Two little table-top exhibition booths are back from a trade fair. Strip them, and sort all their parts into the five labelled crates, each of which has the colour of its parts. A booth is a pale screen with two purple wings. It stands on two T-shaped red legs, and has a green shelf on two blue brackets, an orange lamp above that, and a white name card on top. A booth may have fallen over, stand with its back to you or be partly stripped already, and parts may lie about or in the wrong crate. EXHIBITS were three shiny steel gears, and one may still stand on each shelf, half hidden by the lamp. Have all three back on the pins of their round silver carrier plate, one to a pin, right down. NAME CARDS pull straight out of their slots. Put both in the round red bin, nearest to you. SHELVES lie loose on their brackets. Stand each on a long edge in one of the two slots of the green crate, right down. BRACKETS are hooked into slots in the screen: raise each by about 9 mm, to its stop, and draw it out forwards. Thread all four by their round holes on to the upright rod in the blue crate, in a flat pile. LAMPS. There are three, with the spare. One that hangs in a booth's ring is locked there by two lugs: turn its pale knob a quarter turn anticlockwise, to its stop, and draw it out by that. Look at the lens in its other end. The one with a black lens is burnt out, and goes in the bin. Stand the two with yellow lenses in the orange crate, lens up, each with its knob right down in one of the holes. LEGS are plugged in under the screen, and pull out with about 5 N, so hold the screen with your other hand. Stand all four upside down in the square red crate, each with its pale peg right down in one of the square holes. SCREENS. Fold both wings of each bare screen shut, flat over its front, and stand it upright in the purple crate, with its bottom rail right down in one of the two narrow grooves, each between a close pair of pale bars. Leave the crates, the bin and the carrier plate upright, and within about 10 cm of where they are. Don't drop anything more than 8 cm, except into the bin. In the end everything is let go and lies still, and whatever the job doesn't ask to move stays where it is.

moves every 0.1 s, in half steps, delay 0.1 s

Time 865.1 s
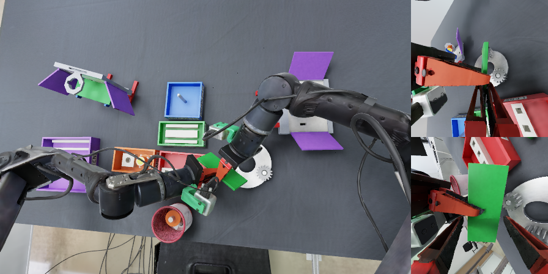C577 R487641247453561436550578537067 L482643251572567518466557425006

hold
hold
R516484520
R532464539
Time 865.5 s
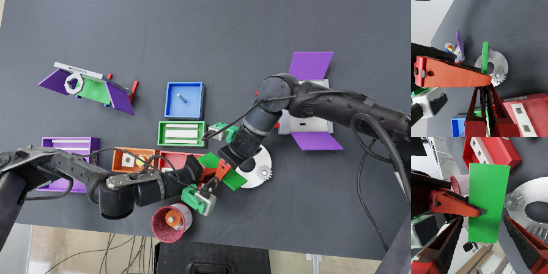C577 R487640247453561436550578537067 L482643251572567518466557425006

R564460567520488498500 L472502518496486507495
R587466584540478497500 L444504536490474512495
R603478592556468498460 L411504557485462519495
R612486593563462498460 L391504575481452523495
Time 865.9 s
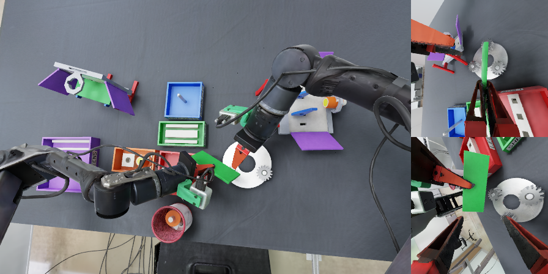C577 R501635261463575445540567563054 L472644256563574524475548416006

R615496587566460497468 L391504578482452524495
R614504585566460497487 L400504576486456522495
R613518579563462498500 L426508557488468516495
R612526574560462498500 L440510545491474511495
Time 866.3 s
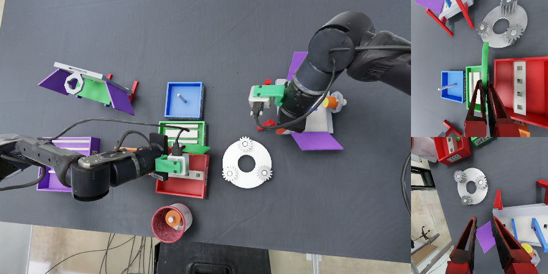C577 R525638282477595481510522597022 L453646269542586529496533406006

R595526556549472498500 L468518525496484507495
R580524542536482499500 L485524512500494504495
R544516516517490499500 L495524504
R522508500 L498522499
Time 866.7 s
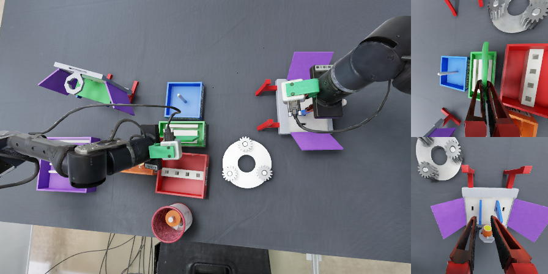C577 R537641289479598499497500600022 L450649272538587530500532405006

R507502497 L504516498
L508512498499500497495
L506506499
L504502498
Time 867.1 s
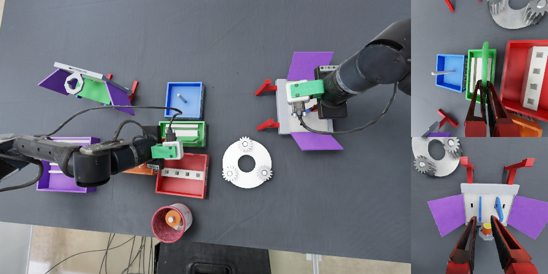C577 R537641289479598499497500600022 L450652271538588530501532405006

hold
hold
hold
hold
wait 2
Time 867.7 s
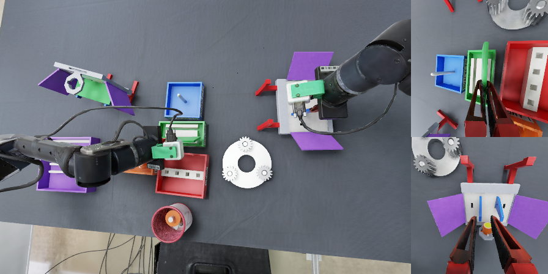C577 R538641289479598499497500600022 L450652272539587530501532405006

hold
L503502502
L505504503
L503508502
L504510500
L503510499
L498508499
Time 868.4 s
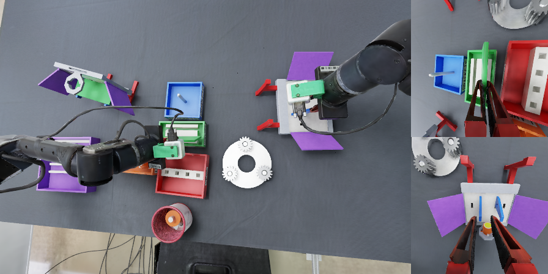C577 R538641289479598499497500600022 L450654272539587530501532405006

L494506498501502503495
L490506501500500504495
L489506502
L490506501
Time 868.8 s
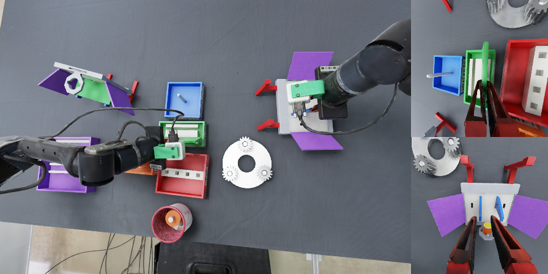C577 R538641289479598499497500600022 L450654272539587530500532405006

L494508498499500509495
L499510497500500512495
L507506497501500510495
L510506495499502509495
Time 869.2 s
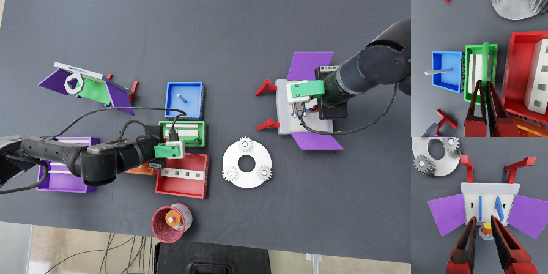C577 R538641289479598499497500600022 L449656272533589531499533406006

L509508496500502512495
L507506497498500511495
L509504496500502504495
L506504499
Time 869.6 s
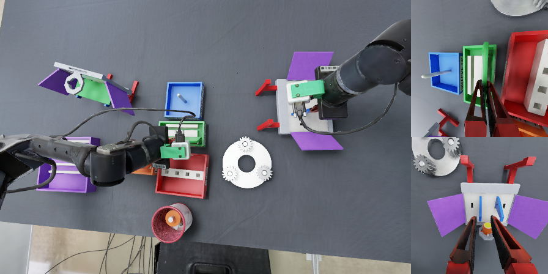C577 R538641289479598499497500600022 L450657272528591530496533406006

L503504499
L501506498
L500500500
hold
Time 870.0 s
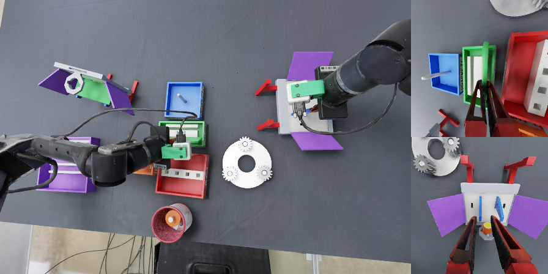C577 R538641289479598499497500600022 L450657272528591530496533406005

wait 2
L499500497
L499500494
L500500493
L499502490
L495506492500498500495
L491508492
L496506495492498502495
L501506498483500501495
L502502504476500501495
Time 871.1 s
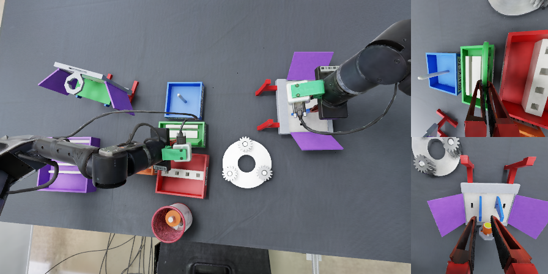C577 R538641289479598499497500600022 L450658271527592526497528404005

L503500507476500501495
L502500508478500500495
L502502508478500500495
L502502508478500500495
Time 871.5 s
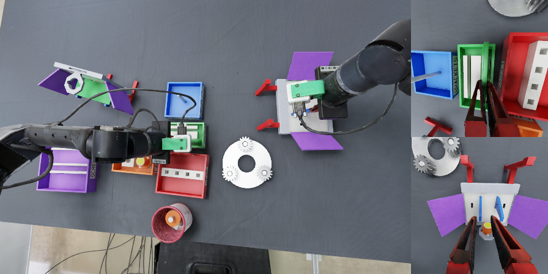C577 R538641289479598499497500600022 L450659272527596510496512401005

L504502509478500500495
L503500507487500501495
L504502505
L504504500498502499495
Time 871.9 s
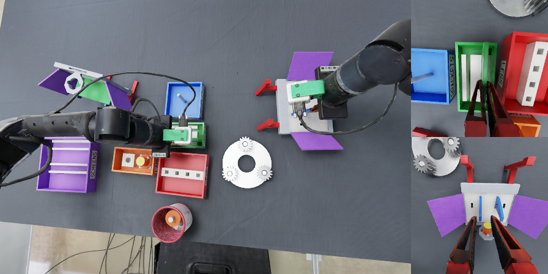C577 R538641289479598499497500600022 L450660273526597500497501400005

L500508500
L500510500496500500495
L499508502
L502504501
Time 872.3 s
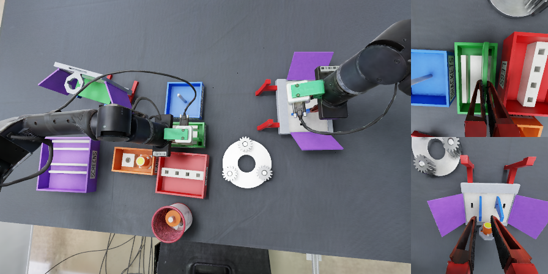C577 R538641289479598499497500600022 L450661273526596498496499400005

hold
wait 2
R502508494501500503500 L500502500500500500514
R503516488 L500502500500500500507
R498538489 L493482500
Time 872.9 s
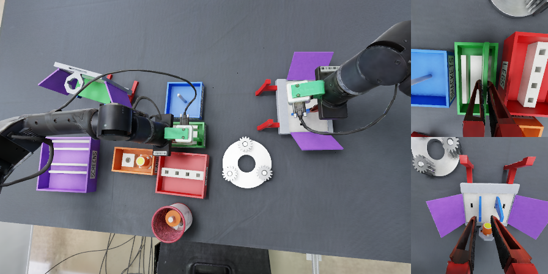C577 R538642289478598500498500600022 L450661274526596498496499400014

R490556494 L485462502502500501500
R484558495 L482450503
R483550496 L476446508
R485528498 L482466505
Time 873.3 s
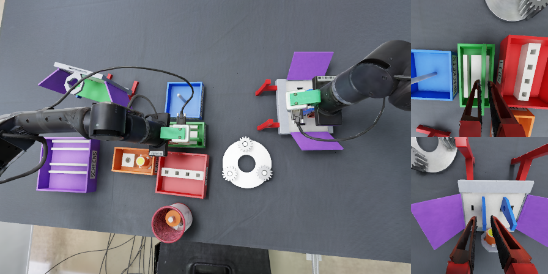C577 R537652287478598500498500600022 L448653274527596499496500400012

R491512499 L488486504
R494504501501498503478 L493496500
R493502503501498503478 L491496499
R496502502500500500491 L492496497
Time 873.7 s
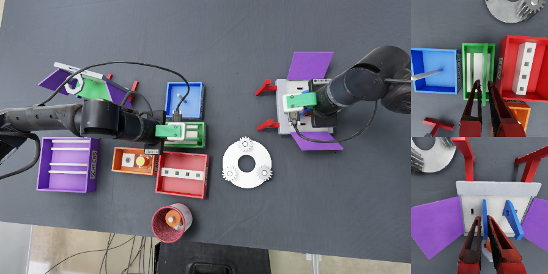C577 R537653288477597500497499600006 L448653274527596499496500400012

R497500501500500500495 L494498501
R496500500500500500495
R496500500500500500495
R506502499
